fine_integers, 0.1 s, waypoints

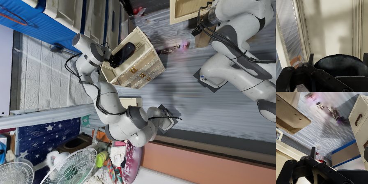R 242 -357 683, 46 -1 -89, -1 100 -1, 88. L 539 170 702, -1 0 -100, 96 -28 -1, 86. Camera 5 21 1372, 30 25 -92, -63 -67 -39
24151,-35692,68333,-178,26612,-126,8759,53868,17048,70229,-25026,-18808,146,8587

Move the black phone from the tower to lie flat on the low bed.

24150,-35691,68331,-177,26614,-126,8760,51645,20521,77229,-24371,-19718,61,7007
